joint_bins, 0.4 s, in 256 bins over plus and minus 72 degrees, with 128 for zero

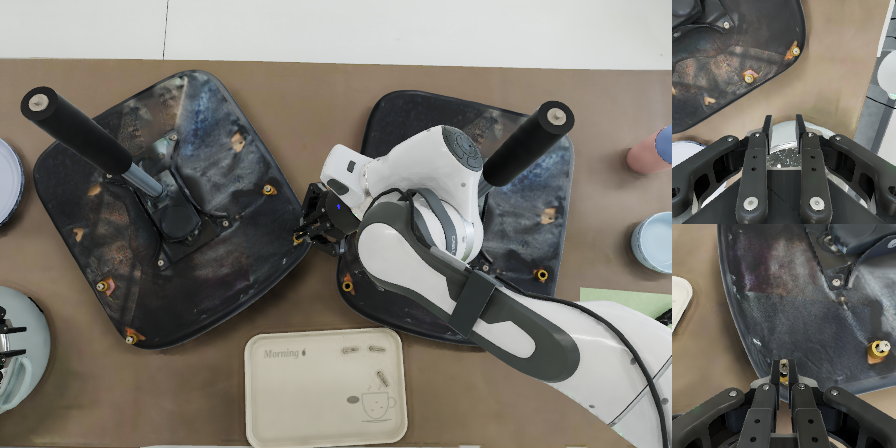R joints -6 36 43 -93 21 129 -91, 551 65 115, -22 61 -76, 94 33 0, 9. L joints 1 -33 0 -133 -1 100 91, 377 439 273, 0 -1 -100, -100 -7 0, 26. Camera 450 15 874, 15 -1 -99, 1 -100 1

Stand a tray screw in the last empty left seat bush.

128 129 128 127 128 129 128 0 128 128 128 128 128 128 128 75
